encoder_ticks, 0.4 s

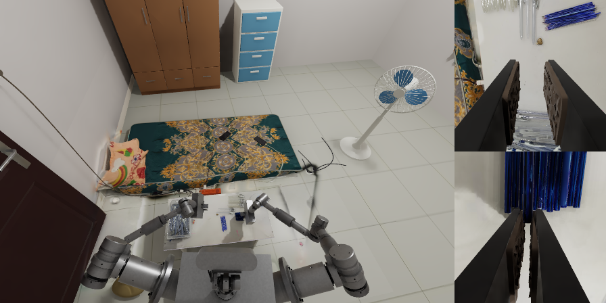R joints 137 -92 -137 -51 52 61 -53, 437 -135 39, 9 16 -98, 99 11 10, 4. L joints 67 94 -53 -94 -23 70 34, 426 152 210, 25 -33 -91, -97 -2 -26, 17. Camera -87 4 1498, 62 1 -79, 3 -100 1
3611,1005,494,1468,2637,2743,1447,4,2813,3123,1450,975,1785,2849,2436,17

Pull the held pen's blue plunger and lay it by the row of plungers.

3610,999,490,1498,2646,2722,1429,0,2813,3123,1450,975,1785,2849,2436,16
